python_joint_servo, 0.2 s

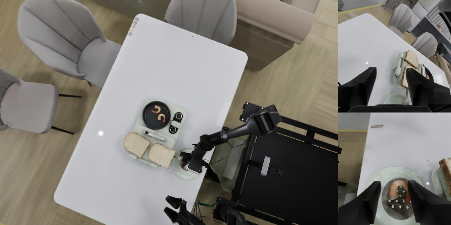R joints 46 119 -86 53 37 -82, 298 143 95, 2 70 -71, 100 -2 1, 49. L joints 17 65 -38 -69 18 41, 345 319 234, 88 -5 -47, 23 -83 50, 56. Camera 465 22 1137, 5 -11 -99, -92 -39 0
right.servo_j([0.797, 2.076, -1.501, 0.920, 0.646, -1.436])
right.gripper.move(0.049)
left.servo_j([0.294, 1.134, -0.664, -1.208, 0.307, 0.709])
left.gripper.move(0.056)

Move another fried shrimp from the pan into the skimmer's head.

right.servo_j([0.796, 2.076, -1.498, 0.922, 0.654, -1.443])
right.gripper.move(0.048)
